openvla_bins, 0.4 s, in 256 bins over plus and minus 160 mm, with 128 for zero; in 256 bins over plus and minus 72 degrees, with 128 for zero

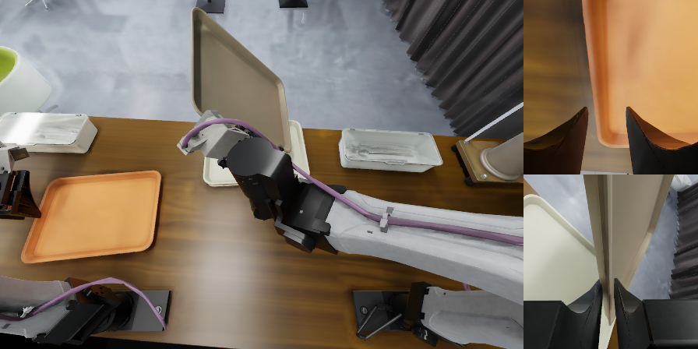R -17 -82 442, -30 -74 61, 66 -62 -43, 11. L -574 94 511, -1 30 95, 100 -9 4, 36. Camera 552, 0 -46 -89

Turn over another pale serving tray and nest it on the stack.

127 150 154 118 152 119 0 128 128 128 128 128 128 105
